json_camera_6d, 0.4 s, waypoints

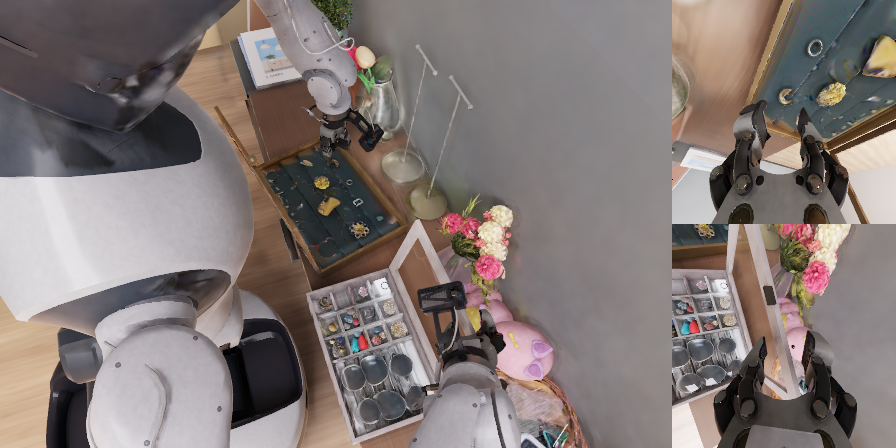R 229 173 759, 26 -29 92, 90 -26 -34, 51. L -7 -193 1174, 0 51 86, -47 76 -45, 40. Camera 978, 0 -51 -86
{"right": {"position": [0.229, 0.173, 0.759], "rotation": [-0.338, -0.922, -0.192, 0.903, -0.260, -0.341], "gripper": 0.051}, "left": {"position": [-0.007, -0.193, 1.174], "rotation": [0.882, 0.406, -0.241, -0.472, 0.761, -0.445], "gripper": 0.040}}

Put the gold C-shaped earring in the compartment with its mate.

{"right": {"position": [0.229, 0.173, 0.759], "rotation": [-0.338, -0.921, -0.193, 0.903, -0.260, -0.342], "gripper": 0.050}, "left": {"position": [-0.008, -0.172, 1.200], "rotation": [0.880, 0.408, -0.244, -0.476, 0.758, -0.446], "gripper": 0.039}}
